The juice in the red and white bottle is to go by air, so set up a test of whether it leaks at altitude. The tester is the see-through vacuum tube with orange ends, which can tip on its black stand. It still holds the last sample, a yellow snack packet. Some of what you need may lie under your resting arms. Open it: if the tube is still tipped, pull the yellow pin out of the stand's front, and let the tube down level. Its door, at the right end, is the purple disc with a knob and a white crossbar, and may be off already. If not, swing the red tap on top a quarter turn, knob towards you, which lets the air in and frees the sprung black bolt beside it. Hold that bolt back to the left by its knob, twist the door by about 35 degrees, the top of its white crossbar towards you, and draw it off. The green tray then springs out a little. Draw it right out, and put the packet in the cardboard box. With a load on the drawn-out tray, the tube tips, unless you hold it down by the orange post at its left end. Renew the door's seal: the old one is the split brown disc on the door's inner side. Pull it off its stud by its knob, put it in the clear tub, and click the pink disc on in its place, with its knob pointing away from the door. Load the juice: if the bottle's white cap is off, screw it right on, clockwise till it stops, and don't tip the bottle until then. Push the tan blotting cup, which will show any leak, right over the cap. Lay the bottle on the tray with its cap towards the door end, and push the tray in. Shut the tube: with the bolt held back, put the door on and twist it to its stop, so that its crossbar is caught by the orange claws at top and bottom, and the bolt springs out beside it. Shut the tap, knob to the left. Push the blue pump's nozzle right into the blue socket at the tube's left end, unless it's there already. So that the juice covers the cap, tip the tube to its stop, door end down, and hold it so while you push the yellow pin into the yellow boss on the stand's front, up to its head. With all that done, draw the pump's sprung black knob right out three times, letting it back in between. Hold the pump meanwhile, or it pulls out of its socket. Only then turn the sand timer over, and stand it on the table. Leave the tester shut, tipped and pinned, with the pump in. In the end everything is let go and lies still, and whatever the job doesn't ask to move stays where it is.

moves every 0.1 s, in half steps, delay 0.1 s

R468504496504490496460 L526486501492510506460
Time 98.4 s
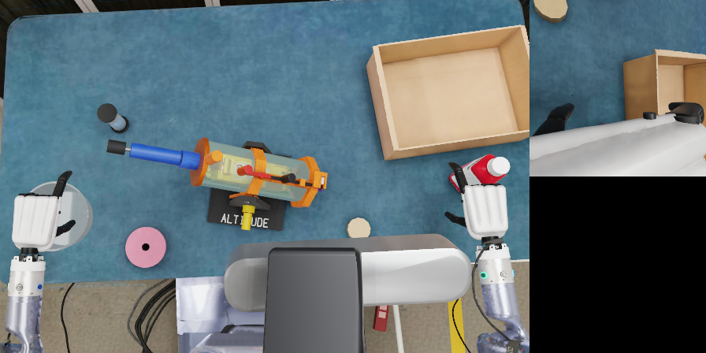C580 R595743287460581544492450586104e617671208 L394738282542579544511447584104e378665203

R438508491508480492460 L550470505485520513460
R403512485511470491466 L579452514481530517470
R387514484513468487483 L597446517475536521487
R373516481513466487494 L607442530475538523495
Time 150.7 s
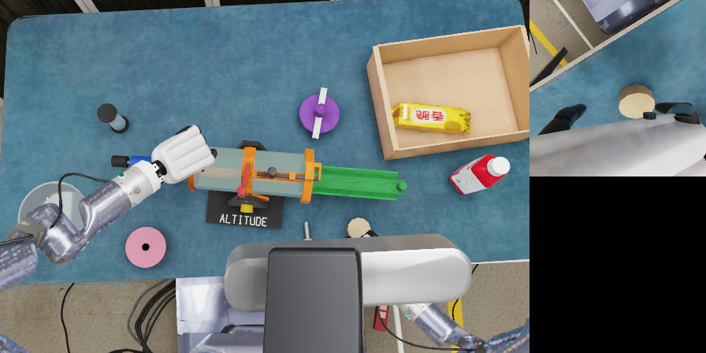C580 R554770257511597524411499545079e610677226 L459728302500600501591500542022e399633237

R502504496
R500502496
R500502496
R500502496
R500504496
R500504496
R500502496
R500502496
R500502496
R500502496
R502504496
R495508524
R485514551
R483520559
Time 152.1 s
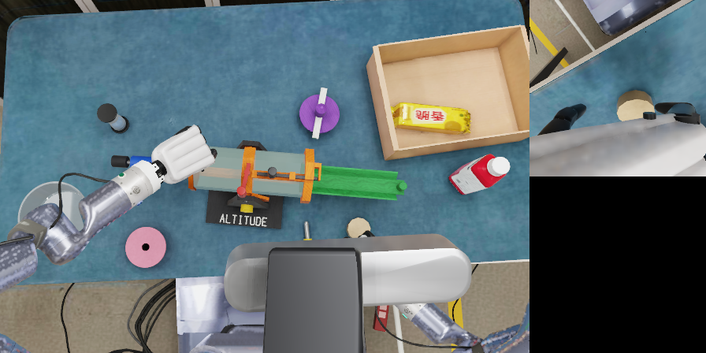C580 R554771259512597523411500545079e609678227 L459728302500600501591500542022e399633237

R490530548
R498538530
R501540518
R502526506498498500461
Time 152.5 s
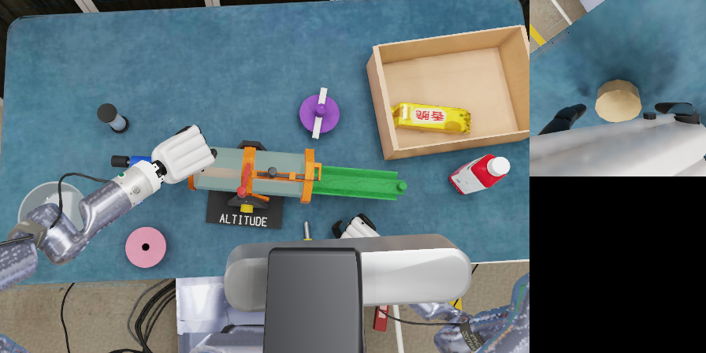C580 R552778268512597523411500545079e606681232 L459728302500600501591500542022e399633237

R500508502500500500461
R498500502500500500489
R498500500500500500490
R498500500500500500490
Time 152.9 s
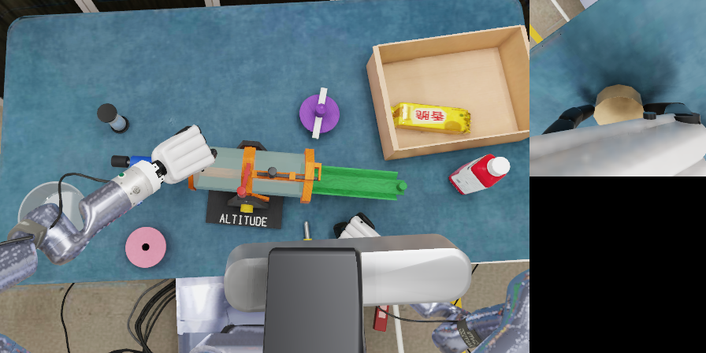C580 R552779268512597523411500545054e606682232 L459728302500600501591500542022e399633237

R500500500500500500490
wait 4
R500484500
R500468500
R506446502
R512432503500502500490
R542420502500508500490
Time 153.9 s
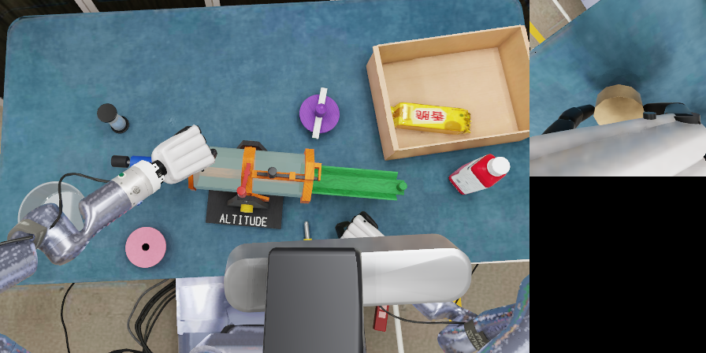C580 R553771268511597523411500545054e607675232 L459728302500600501591500542022e399633237

R568412502500512500490
R590412511502516498490
R593418515502516498490
R595422527502518498490
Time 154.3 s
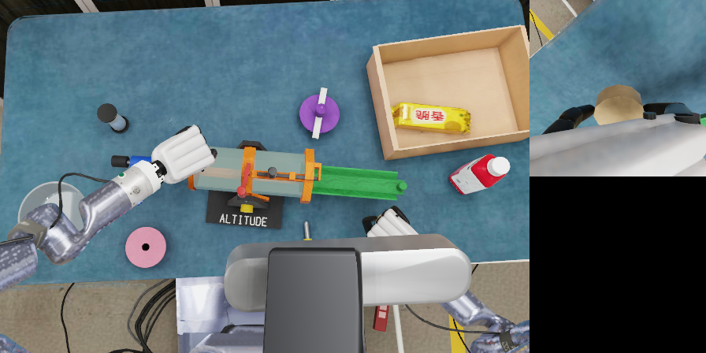C580 R567754270513597522415499553054e610656229 L459728302500600501591500542022e399633237

R594422539502520496490
R589424553502520496490
R587428559500522498490
R591432565500520496490
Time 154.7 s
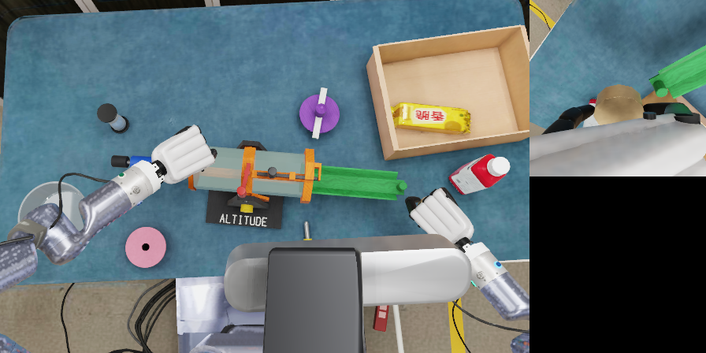C580 R587737280515597518426499567054e607637225 L459728302500600501591500542022e399633237

R593434569502518494490
R593442565502518494490
R593446563502518496490
R585458553502514496490
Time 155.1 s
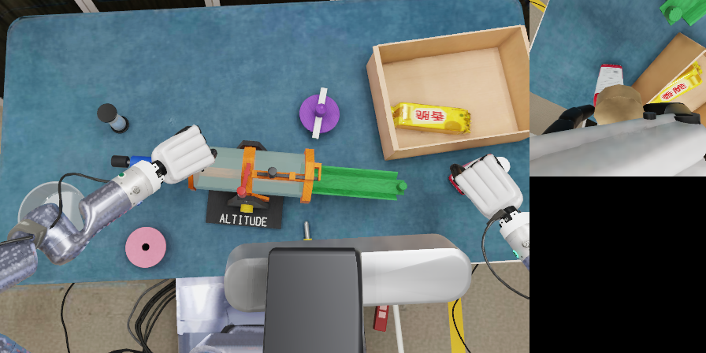C580 R606725292518597516437500577054e602628224 L459728302500600501591500542022e399633237

R580468546502512496490
R553500527500508498490
R529526516
R510538505
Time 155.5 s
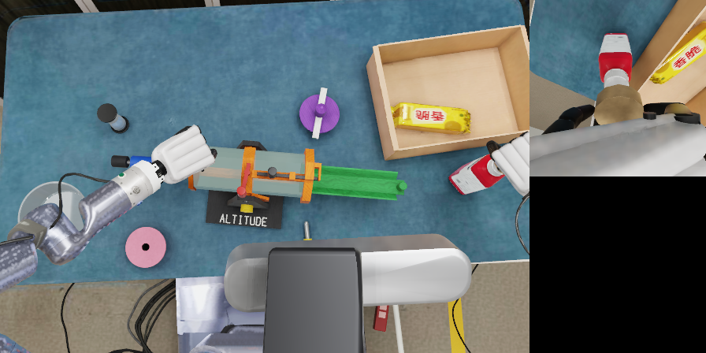C580 R617724299521597515441500581054e602629225 L459728302500600501591500542022e399633237

R504534502
R500518500
R500506500
hold
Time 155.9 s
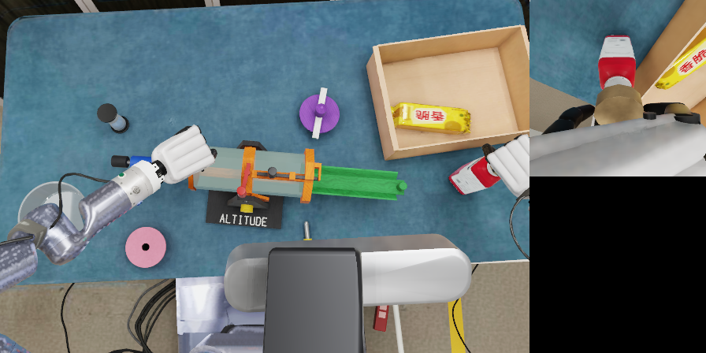C580 R618728299521597515441500581054e604633227 L459728302500600501591500542022e399633237

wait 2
R502506502
R502514500
R500518498
R500518500
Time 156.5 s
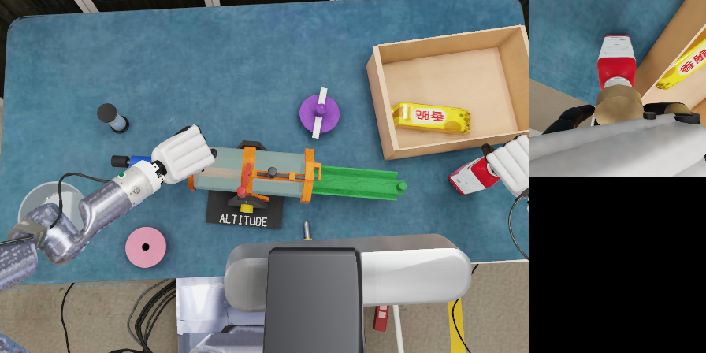C580 R618730299521597515441500581054e605635227 L459728302500600501591500542022e399633237

R500518500
R500518500
R500520500
R500524496
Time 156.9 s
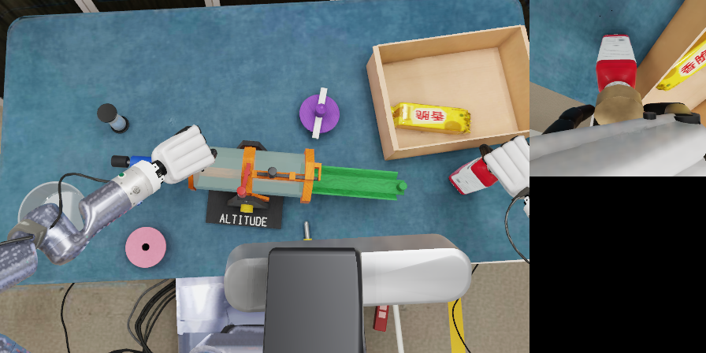C580 R618732300521596517441499581054e606637228 L459728302500600501591500542022e399633237

R499530490
R497536486494500500490
R497536482492500502490
R497536476488500501490
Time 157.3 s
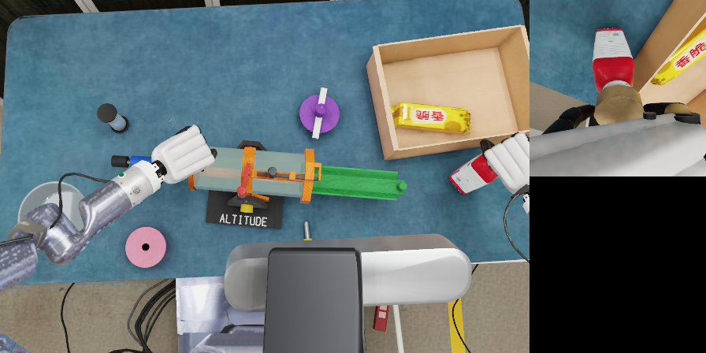C580 R619732302522595521441496581054e606639228 L459728302500600501591500542022e399633237

R497536474488500501490
R497536474488502501490
R497534476488502501490
R497534476488502499490
R497532476488500499490
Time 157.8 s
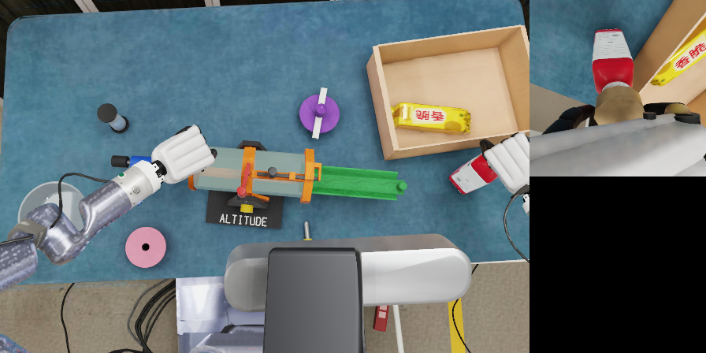C580 R619732302521596521441496581054e607640229 L459728302500600501591500542022e399633237

R497532476488500501490
R497532476488500501490
R497532476490500499490
R497532476490500499490
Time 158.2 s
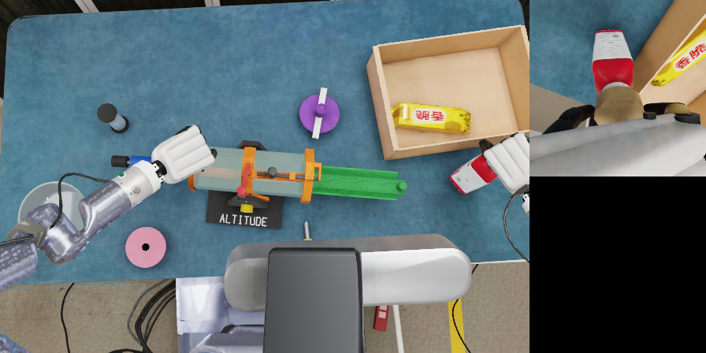C580 R619732302521595520441496580054e607640229 L459728302500600501591500542022e399633237

R497532476490502501490
R497530478490502501490
R495530478488500501490
R495530478488500501490
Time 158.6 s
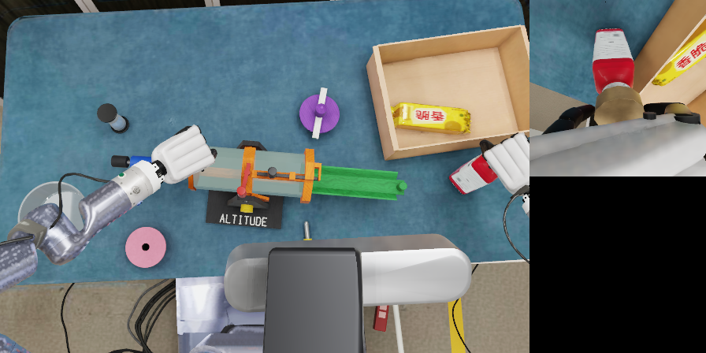C580 R619732302521595520441496581054e607640229 L459728302500600501591500542022e399633237

R497532478490500501490
R497532476490500501490
R497530476490500501490
R495530478488500501490
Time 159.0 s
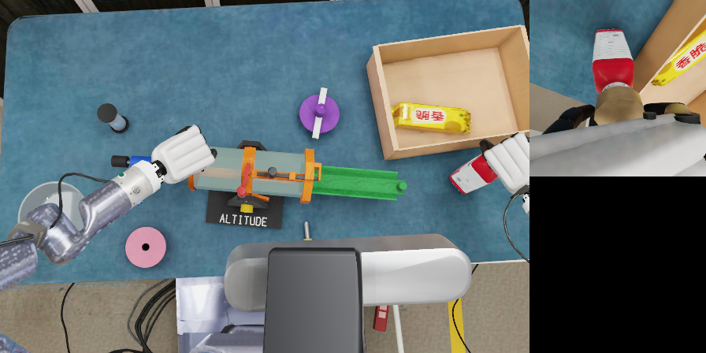C580 R619732302521596521441496581054e607640229 L459728302500600501591500542022e399633237

R495530478488500501490
R497530476490500499490
R497532476490500499490
R497530476490502501490
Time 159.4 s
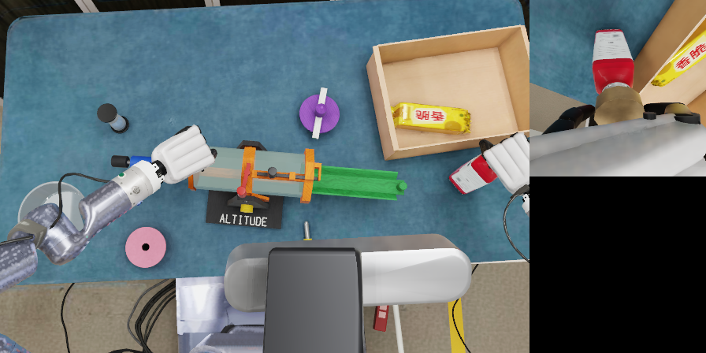C580 R619733302522595520441496580054e607640229 L459728302500600501591500542022e399633237

R497530478490502501490
R497530478490500501490
R497530474488500501490
R498530470486500501490
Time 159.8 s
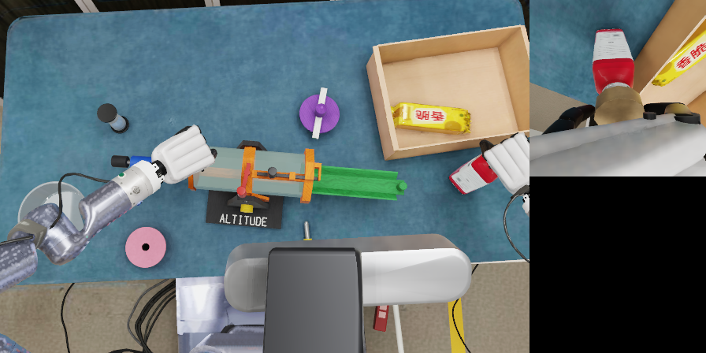C580 R619733302521596520441496581054e607640229 L459728302500600501591500542022e399633237

R498530468484500501490
R501520476488502499490
R503508484492502500490
R505508482492500500490
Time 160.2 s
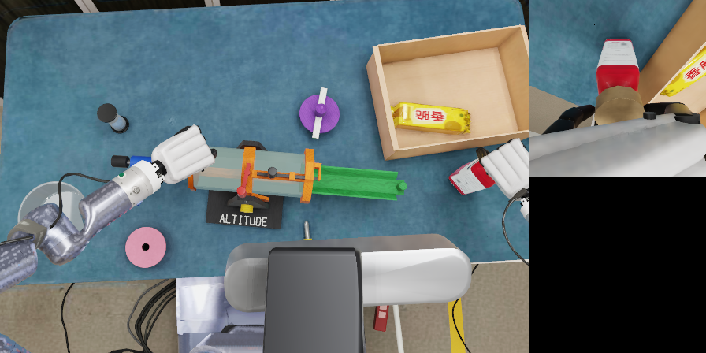C580 R618736298520597514441501581054e606639229 L459728302500600501591500542022e399633237

R505510486
R505510488
R503510490
R503510490
